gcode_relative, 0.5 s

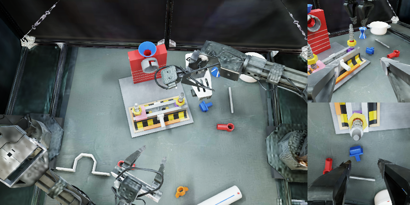R 172 -95 160, -4 3 -100, 97 23 -3, 38. L -55 31 185, 89 -46 -8, -46 -89 4, 58. Camera -180 24 943, 36 2 -93, 5 -100 0

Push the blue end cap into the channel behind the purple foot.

T1 G91 G1 X1.6 Y-6.5 Z-6.6 A-0.1 B0.6 C-11.8 S37.3
T2 G91 G1 X0.0 Y0.0 Z0.0 A0.0 B0.0 C0.0 S58.9
